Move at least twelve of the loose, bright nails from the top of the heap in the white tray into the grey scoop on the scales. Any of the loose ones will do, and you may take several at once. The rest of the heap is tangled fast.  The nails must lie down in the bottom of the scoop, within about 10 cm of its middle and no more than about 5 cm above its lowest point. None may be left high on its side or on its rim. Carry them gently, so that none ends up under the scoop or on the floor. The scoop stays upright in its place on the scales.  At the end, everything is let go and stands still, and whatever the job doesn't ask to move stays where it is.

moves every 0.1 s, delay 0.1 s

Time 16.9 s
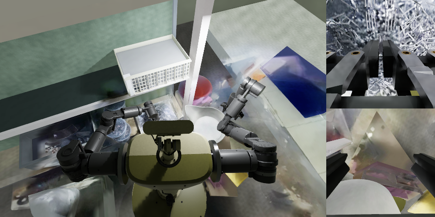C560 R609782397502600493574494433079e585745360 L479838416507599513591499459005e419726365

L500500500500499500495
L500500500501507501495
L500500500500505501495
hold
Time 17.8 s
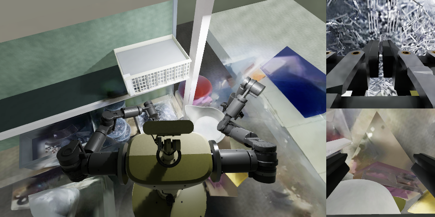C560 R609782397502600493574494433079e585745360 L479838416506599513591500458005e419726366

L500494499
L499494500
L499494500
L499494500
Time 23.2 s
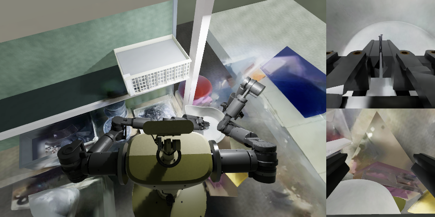C560 R609782397502600493574494433079e585745360 L572785381578560518513513402003e434730359

hold
hold
L499500500500500500540
L499499499500500500540
L484485505495494502540
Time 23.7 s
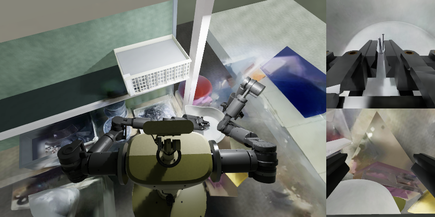C560 R609782397502600493574494433079e585745360 L573785381578560518513513402019e433729360

L469472511490487504520
L462467515490485505507
L461466513490485505500
L460466511490485504500
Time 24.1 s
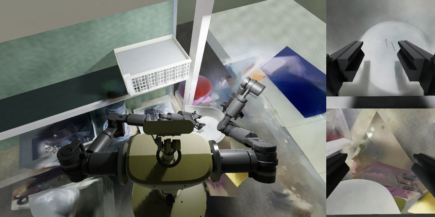C560 R609782397502600493574494433079e585745360 L561774384571567523530500405048e428725364

L459467509490485504500e485471516
L457468507490485505500e485467516
L456466507491485505500
L455467504490485505500
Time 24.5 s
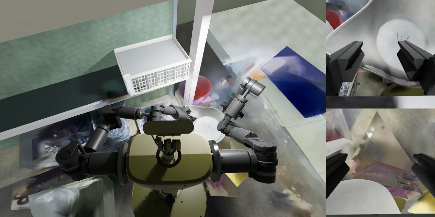C560 R609782397502600493574494433079e585745360 L543760387561575527551488415048e422715369

L454468502490485505500
L473482501495492503500
L493495501e495490503
Le497494501
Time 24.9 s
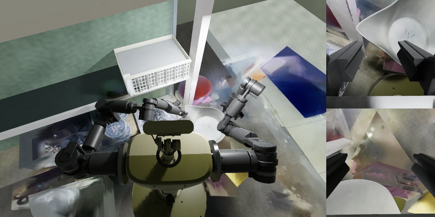C560 R609782397502600493574494433079e585745360 L529750388553581528565483426048e418706372

hold
hold
hold
L500504501e500501500
L498515504498499502500e501503499
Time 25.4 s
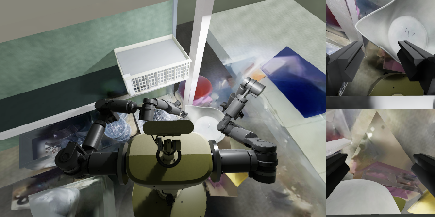C560 R609782397502600493574494433079e585745360 L529750388552581527565483426048e418706372

L496529508495498505500e504504498
L494543512493498508500e507506497
L491555514492497509500e509509496
L487563515491495510500e510511495
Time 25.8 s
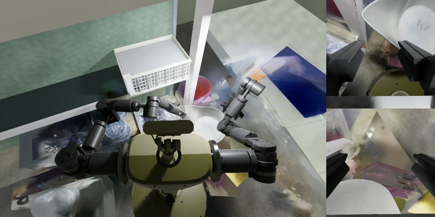C560 R609782397502600493574494433079e585745360 L527764393545586523569483429048e419708372

L482569517490495510500e511512495
L478572518490494510500e512513494
L472572520491492510500e513514493
L468569521493492510500e513515492
